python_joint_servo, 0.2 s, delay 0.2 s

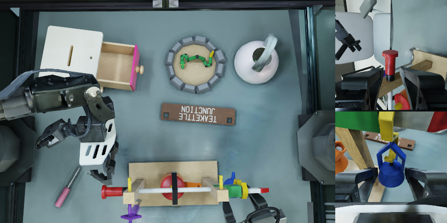R joints 49 15 24 134 -91 -38, -106 -171 116, 80 25 -54, 28 -96 -3, 44. L joints 18 4 18 -48 87 -154, -63 123 203, -77 -1 -64, 64 2 -77, 23. Camera 2 -8 858, 12 0 -99, -1 -100 0
right.servo_j([0.848, 0.270, 0.413, 2.335, -1.584, -0.669])
right.gripper.move(0.044)
left.servo_j([0.310, 0.071, 0.317, -0.830, 1.523, -2.691])
left.gripper.move(0.023)

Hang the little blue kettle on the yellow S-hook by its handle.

right.servo_j([0.847, 0.317, 0.414, 2.324, -1.586, -0.643])
right.gripper.move(0.000)
left.gripper.move(0.024)
